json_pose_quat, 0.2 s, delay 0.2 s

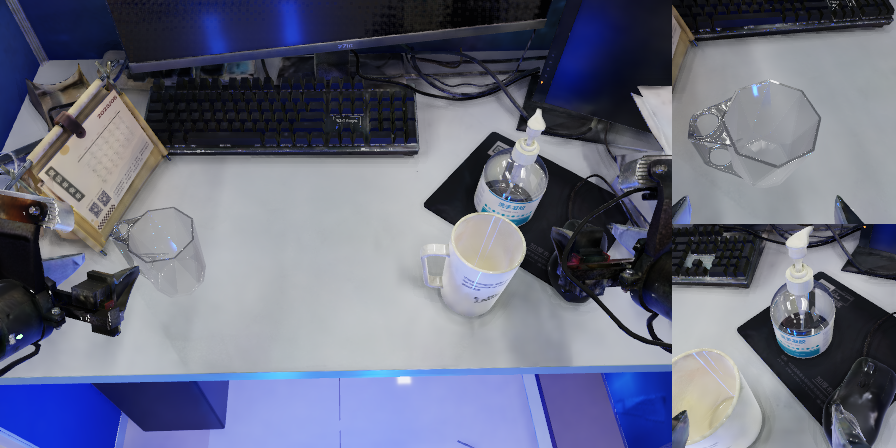R 246 -279 183, 83 18 -53, 10 -98 -18, 69. L 257 219 149, 75 -38 -53, -36 -92 15, 69. Camera -41 -6 627, 58 -3 -81, -6 -100 0
{"right": {"position": [0.246, -0.279, 0.183], "rotation": [0.104, -0.875, -0.001, -0.473], "gripper": 0.069}, "left": {"position": [0.257, 0.219, 0.149], "rotation": [0.155, 0.867, -0.124, 0.457], "gripper": 0.069}}

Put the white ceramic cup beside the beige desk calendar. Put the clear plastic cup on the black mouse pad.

{"right": {"position": [0.250, -0.263, 0.187], "rotation": [0.083, -0.922, -0.064, -0.373], "gripper": 0.056}, "left": {"position": [0.270, 0.196, 0.153], "rotation": [0.108, 0.900, -0.228, 0.354], "gripper": 0.057}}
